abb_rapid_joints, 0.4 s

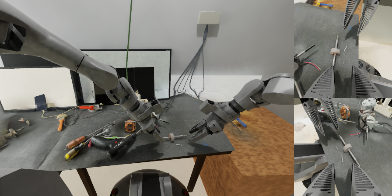R joints -6 -87 -90 -121 45 -35 47, 207 -211 92, 17 51 -85, 95 -32 0, 53. L joints -33 34 137 -115 -94 22 -6, 203 -46 91, 13 -51 -85, -97 -25 0, 53. Base. Camera -242 22 563, 87 1 -48, 1 -100 1
T_ROB_R: MoveAbsJ [-6.2,-87.4,-90.3,-120.7,44.7,-34.6,46.6], vmax, fine, tool0;
T_ROB_R: g_MoveTo 53.2;
T_ROB_L: MoveAbsJ [-32.9,33.6,136.7,-115.1,-94.2,21.8,-5.6], vmax, fine, tool0;
T_ROB_L: g_MoveTo 52.5;
Set_base [0.0,0.0,0.0];

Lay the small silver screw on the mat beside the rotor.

T_ROB_R: g_MoveTo 54.2;
T_ROB_L: MoveAbsJ [-33.1,33.7,136.7,-115.3,-94.2,21.8,-5.7], vmax, fine, tool0;
T_ROB_L: g_MoveTo 53.6;
